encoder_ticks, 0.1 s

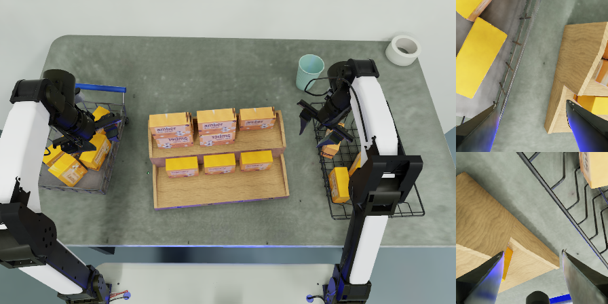R joints 1 125 121 -93 -16 37, 395 -248 129, -16 27 -95, -61 -78 -12, 51. L joints 5 100 95 -78 13 -13, 348 294 172, 10 -22 -97, 29 -93 24, 61. Camera -10 1 883, 43 -2 -90, 0 -100 3
2064,3473,3427,994,1861,2464,51,2104,3182,3131,1157,2200,1905,61

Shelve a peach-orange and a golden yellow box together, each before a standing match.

2034,3492,3457,1003,1924,2373,52,2123,3157,3076,1225,2171,2038,62
